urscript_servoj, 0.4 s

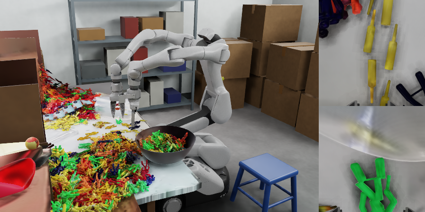R joints 39 -16 -144 -71 -105 36 -42, 575 -169 54, 1 5 -100, -96 28 0, 55. L joints -28 13 120 -69 -165 48 50, 520 16 59, 5 -2 -100, -29 -96 0, 23. Camera 975 1743 833, -33 -88 -34, -94 35 0
servoj([0.6768, -0.2860, -2.5065, -1.2398, -1.8276, 0.6302, -0.7299]) # right
rq_move(137) # right
servoj([-0.4850, 0.2254, 2.0980, -1.1971, -2.8723, 0.8386, 0.8676]) # left
rq_move(206) # left

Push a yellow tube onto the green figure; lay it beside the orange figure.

servoj([0.6715, -0.2720, -2.4674, -1.2193, -1.7523, 0.7078, -0.6834]) # right
rq_move(135) # right
